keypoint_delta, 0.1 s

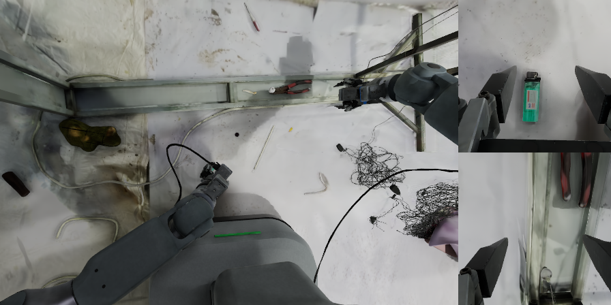R 555 709 198, -3 99 15, -18 -15 97, 73. L 97 749 -85, 33 90 30, 74 -5 -67, 55. Camera 859, 18 98 -3, 98 -18 0

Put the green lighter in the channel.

R498498501501501496499499505 L481536499461521472476513475
